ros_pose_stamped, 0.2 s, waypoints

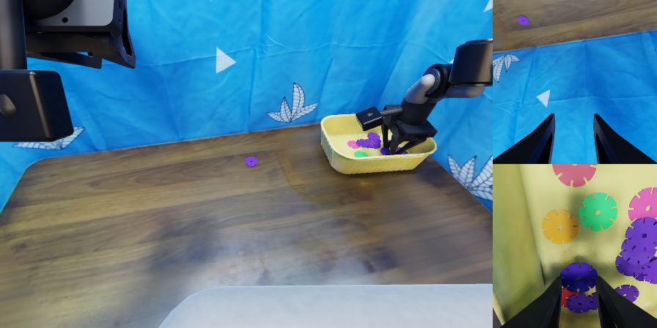R 491 -292 40, 0 0 -100, 100 4 0, 30. L 321 196 325, 60 0 -80, 0 100 0, 33. Base. Camera 65 59 429, 70 -1 -72, -1 -100 0
right_pose: {position: {x: 0.4913, y: -0.2917, z: 0.0397}, orientation: {x: 0.692, y: 0.722, z: 0.002, w: 0.002}}
right_gripper: {position: 0.0299}
left_pose: {position: {x: 0.3213, y: 0.1960, z: 0.3249}, orientation: {x: 0.000, y: 0.949, z: -0.001, w: 0.316}}
left_gripper: {position: 0.0332}
base: {forward: 0.0000, left: 0.0000, turn_left: 0.000}

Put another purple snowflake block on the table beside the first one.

right_pose: {position: {x: 0.4913, y: -0.2588, z: 0.0630}, orientation: {x: 0.694, y: 0.720, z: 0.000, w: 0.002}}
right_gripper: {position: 0.0248}
left_pose: {position: {x: 0.3213, y: 0.1960, z: 0.3248}, orientation: {x: 0.001, y: 0.949, z: -0.001, w: 0.316}}
left_gripper: {position: 0.0345}
